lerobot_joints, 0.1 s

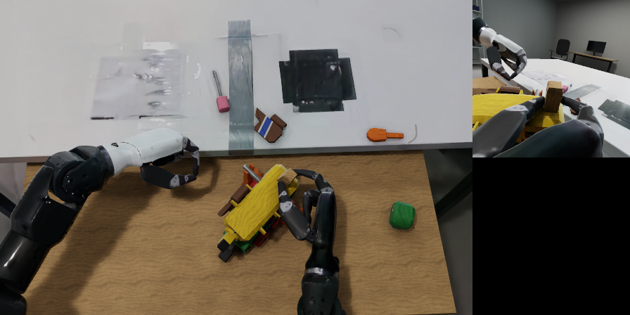R joints -5 2 16 -1 -10 5 -22, 468 -90 84, 68 74 0, 73 -67 15, 20, tips 0 105 168, 1 144 186, -13 98 116, -31 103 119, -51 105 116. L joints -40 32 -26 18 12 -11 -37, 478 67 59, -32 -78 -54, 85 -49 21, 0, tips 37 99 170, 37 122 179, 37 94 119, 53 96 115, 70 102 112. Camera 126 -17 905, 42 2 -91, 4 -100 0
{"right_j1.pos": -5.4, "right_j2.pos": 2.0, "right_j3.pos": 15.6, "right_j4.pos": -0.8, "right_j5.pos": -9.6, "right_j6.pos": 5.4, "right_j7.pos": -22.2, "right_grip.pos": 23, "right_thumb_x.pos": 0.4, "right_thumb_y.pos": 105.1, "right_thumb_z.pos": 168.4, "right_index_x.pos": 1.2, "right_index_y.pos": 144.4, "right_index_z.pos": 185.8, "right_middle_x.pos": -13.1, "right_middle_y.pos": 97.9, "right_middle_z.pos": 116.4, "right_ring_x.pos": -30.8, "right_ring_y.pos": 102.8, "right_ring_z.pos": 119.0, "right_little_x.pos": -51.4, "right_little_y.pos": 104.5, "right_little_z.pos": 115.5, "left_j1.pos": -39.9, "left_j2.pos": 31.6, "left_j3.pos": -26.4, "left_j4.pos": 18.2, "left_j5.pos": 11.8, "left_j6.pos": -11.0, "left_j7.pos": -37.1, "left_grip.pos": 0, "left_thumb_x.pos": 36.9, "left_thumb_y.pos": 99.5, "left_thumb_z.pos": 170.0, "left_index_x.pos": 36.7, "left_index_y.pos": 122.3, "left_index_z.pos": 178.6, "left_middle_x.pos": 37.2, "left_middle_y.pos": 94.0, "left_middle_z.pos": 118.8, "left_ring_x.pos": 53.3, "left_ring_y.pos": 96.2, "left_ring_z.pos": 114.9, "left_little_x.pos": 70.4, "left_little_y.pos": 102.2, "left_little_z.pos": 111.5}

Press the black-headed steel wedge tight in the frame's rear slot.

{"right_j1.pos": -5.4, "right_j2.pos": 1.9, "right_j3.pos": 15.3, "right_j4.pos": -1.0, "right_j5.pos": -9.4, "right_j6.pos": 5.9, "right_j7.pos": -22.1, "right_grip.pos": 0, "right_thumb_x.pos": 0.3, "right_thumb_y.pos": 104.3, "right_thumb_z.pos": 168.7, "right_index_x.pos": 1.2, "right_index_y.pos": 144.3, "right_index_z.pos": 185.7, "right_middle_x.pos": -13.1, "right_middle_y.pos": 97.9, "right_middle_z.pos": 116.4, "right_ring_x.pos": -30.8, "right_ring_y.pos": 102.8, "right_ring_z.pos": 119.0, "right_little_x.pos": -51.4, "right_little_y.pos": 104.5, "right_little_z.pos": 115.5, "left_j1.pos": -27.0, "left_j2.pos": 33.2, "left_j3.pos": -24.4, "left_j4.pos": 4.3, "left_j5.pos": 19.7, "left_j6.pos": -6.3, "left_j7.pos": -26.8, "left_grip.pos": 0, "left_thumb_x.pos": 36.9, "left_thumb_y.pos": 99.5, "left_thumb_z.pos": 170.0, "left_index_x.pos": 36.7, "left_index_y.pos": 122.3, "left_index_z.pos": 178.6, "left_middle_x.pos": 37.2, "left_middle_y.pos": 94.0, "left_middle_z.pos": 118.8, "left_ring_x.pos": 53.3, "left_ring_y.pos": 96.3, "left_ring_z.pos": 114.8, "left_little_x.pos": 70.4, "left_little_y.pos": 102.2, "left_little_z.pos": 111.4}
